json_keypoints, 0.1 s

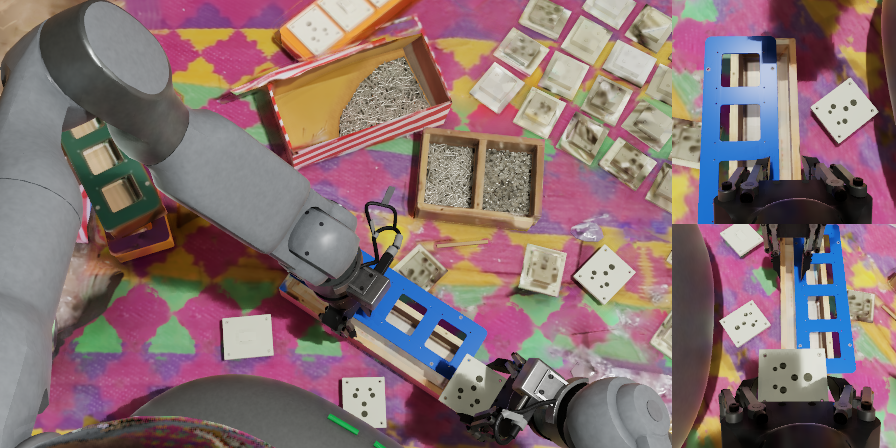R 331 -93 154, 0 40 -91, 100 0 0, 75. L 336 93 75, -1 -25 -97, -100 0 1, 35. Camera 118 -9 1304, 25 17 -95, 55 -83 0
{"right": {"points": [331.6, -141.8, 264.0, 283.8, -93.3, 154.3, 378.9, -93.3, 154.1]}, "left": {"points": [337.5, 122.3, 191.5, 308.8, 92.9, 75.4, 364.0, 92.7, 74.9]}}

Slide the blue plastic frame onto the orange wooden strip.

{"right": {"points": [331.7, -141.9, 264.0, 296.7, -93.4, 154.3, 366.3, -93.4, 154.2]}, "left": {"points": [357.6, 132.9, 183.4, 329.3, 104.5, 66.8, 385.7, 104.4, 66.8]}}
